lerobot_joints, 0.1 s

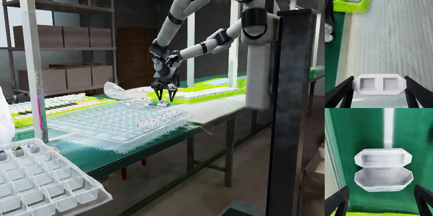R joints -57 0 -69 -58 -10 47 -65, 518 14 24, 0 0 -100, 100 0 0, 77. L joints -85 64 -108 -92 46 -20 -47, 350 179 135, 0 -70 -72, -100 0 0, 60. Camera -451 1287 304, 60 -77 -20, -79 -61 -1
{"right_j1.pos": -57.1, "right_j2.pos": 0.3, "right_j3.pos": -68.7, "right_j4.pos": -58.2, "right_j5.pos": -10.4, "right_j6.pos": 46.9, "right_j7.pos": -65.0, "right_grip.pos": 86, "left_j1.pos": -84.6, "left_j2.pos": 63.8, "left_j3.pos": -108.2, "left_j4.pos": -91.8, "left_j5.pos": 46.2, "left_j6.pos": -19.9, "left_j7.pos": -47.2, "left_grip.pos": 67}

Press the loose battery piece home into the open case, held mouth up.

{"right_j1.pos": -55.7, "right_j2.pos": -0.4, "right_j3.pos": -68.3, "right_j4.pos": -56.7, "right_j5.pos": -11.3, "right_j6.pos": 45.5, "right_j7.pos": -64.0, "right_grip.pos": 87, "left_j1.pos": -84.8, "left_j2.pos": 63.6, "left_j3.pos": -108.1, "left_j4.pos": -91.9, "left_j5.pos": 46.5, "left_j6.pos": -19.6, "left_j7.pos": -47.6, "left_grip.pos": 21}
